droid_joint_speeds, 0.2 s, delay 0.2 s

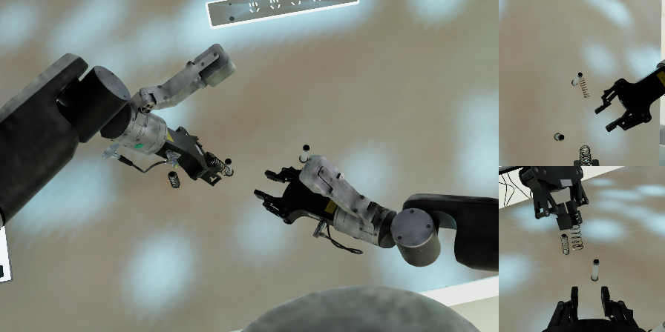R joints 63 59 -108 -111 63 -9 -14, 411 -41 94, 58 70 -41, 78 -63 1, 30. L joints -101 29 121 -78 -79 36 -45, 449 48 150, -9 -52 -85, -92 -28 27, 16. Camera 114 48 1079, 32 -6 -94, -19 -98 0

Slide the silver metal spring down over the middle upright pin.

[-0.08, 0.01, 0.11, 0.02, -0.02, 0.04, 0.05, 0.56, -0.11, -0.47, -0.05, 0.13, -0.01, 0.58, 0.34, 1.00]
